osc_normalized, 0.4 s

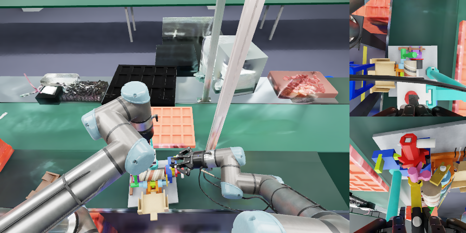R 383 42 176, 12 88 -47, -99 9 -9, 30. L 341 142 329, 0 0 -100, 99 14 0, 1. Camera -59 10 974, 68 4 -73, 5 -100 0

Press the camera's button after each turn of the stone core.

[0.136, 0.022, -0.023, 0.036, 0.194, -0.137, 0.33, 0.000, 0.000, 0.000, 0.000, 0.000, 0.000, 0.99]
